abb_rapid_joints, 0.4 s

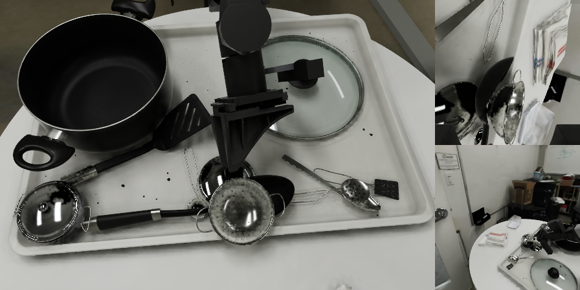R joints 3 169 127 4 -7 -105, 703 13 98, 78 16 -61, 56 28 78, 33. Camera 901 0 539, -45 0 -89, 0 100 -1
MoveAbsJ [2.8,169.3,126.8,4.5,-7.2,-104.5], vmax, fine, tool0;
g_MoveTo 32.6;

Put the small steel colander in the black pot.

MoveAbsJ [3.5,174.9,136.6,-1.6,-6.0,-103.9], vmax, fine, tool0;
g_MoveTo 32.4;
